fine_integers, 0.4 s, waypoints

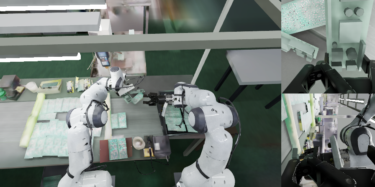R 560 -10 228, 9 100 0, 0 0 100, 88. L 725 144 67, 3 -13 -99, -51 85 -12, 58. Camera -88 40 1250, 57 -3 -82, -4 -100 0
56044,-1050,22806,945,21835,21734,8780,72462,14414,6665,8239,-30203,2020,5757

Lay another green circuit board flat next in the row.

54304,723,22845,1192,21710,21597,8780,69404,12672,10676,6952,-29970,7142,1692
